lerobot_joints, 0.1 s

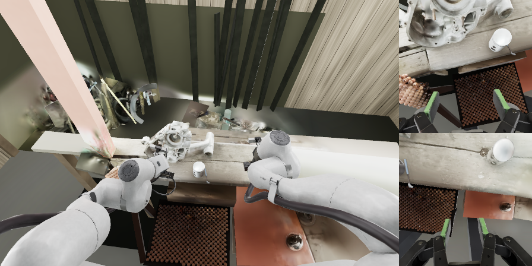R joints 5 -16 10 -147 1 142 12, 457 -234 230, 20 1 -98, 8 -100 1, 52. L joints -12 -26 -5 -164 -5 169 6, 445 221 241, 49 -13 -86, -28 -96 -1, 91. Camera -44 59 1086, 66 -2 -75, -2 -100 2
{"right_j1.pos": 4.8, "right_j2.pos": -16.3, "right_j3.pos": 10.4, "right_j4.pos": -147.4, "right_j5.pos": 0.8, "right_j6.pos": 142.4, "right_j7.pos": 12.0, "right_grip.pos": 57, "left_j1.pos": -12.5, "left_j2.pos": -26.2, "left_j3.pos": -4.8, "left_j4.pos": -164.4, "left_j5.pos": -5.3, "left_j6.pos": 168.7, "left_j7.pos": 6.0, "left_grip.pos": 100}

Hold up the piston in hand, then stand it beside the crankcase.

{"right_j1.pos": 4.7, "right_j2.pos": -6.8, "right_j3.pos": 12.4, "right_j4.pos": -140.6, "right_j5.pos": -0.8, "right_j6.pos": 142.5, "right_j7.pos": 15.3, "right_grip.pos": 50, "left_j1.pos": -15.3, "left_j2.pos": -16.6, "left_j3.pos": -4.9, "left_j4.pos": -160.2, "left_j5.pos": -6.2, "left_j6.pos": 174.1, "left_j7.pos": 6.4, "left_grip.pos": 100}
